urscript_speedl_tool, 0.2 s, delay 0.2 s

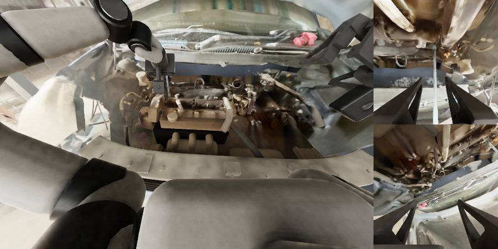R 306 97 262, -3 61 79, -88 -39 27, 89. L -93 204 481, 0 76 65, -100 0 -1, 48. Base. Camera 158, 1 73 68, 100 -1 0

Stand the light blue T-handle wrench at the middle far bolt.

speedl(in_tool([0.000, 0.000, 0.000, 0.00, 0.00, 0.00]), a=5) # right
rq_move(2) # right
speedl(in_tool([-0.005, 0.000, 0.005, 0.00, 0.00, 0.01]), a=5) # left
rq_move(121) # left
set_base([0.000, 0.000, 0.00])
